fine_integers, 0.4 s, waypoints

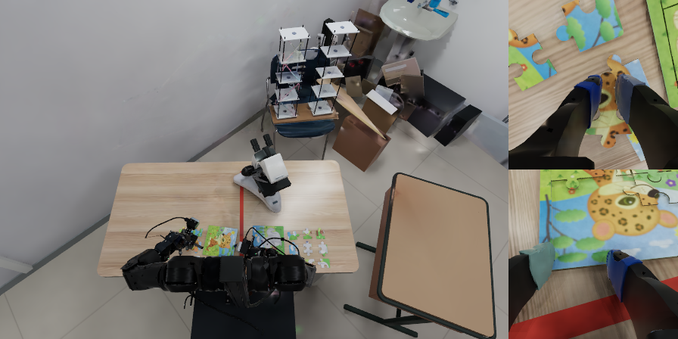R 179 41 15, 25 84 -49, 96 -28 1, 40. L 231 228 45, 31 -16 -94, -45 -89 1, 11. Camera -155 -47 1329, 51 -1 -86, 0 -100 1
17899,4088,1504,-18257,-13845,-10786,3976,23050,22773,4460,29240,-7013,5283,1086

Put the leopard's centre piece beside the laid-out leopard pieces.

16737,2282,-574,-18868,-14460,-9930,4002,22979,26260,3393,30393,-3365,5351,592
